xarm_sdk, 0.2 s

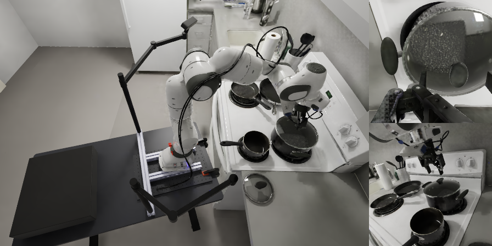R 581 -114 221, 24 -7 -97, 36 93 2, 78. Camera -135 -554 1004, 15 58 -80, 97 -25 0
arm.set_servo_cartesian([581.3, -114.3, 221.1, 178.8, 14.5, 158.3])
arm.set_gripper_position(761)

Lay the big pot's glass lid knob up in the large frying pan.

arm.set_servo_cartesian([608.5, -109.4, 208.2, 179.4, 14.8, 160.4])
arm.set_gripper_position(764)
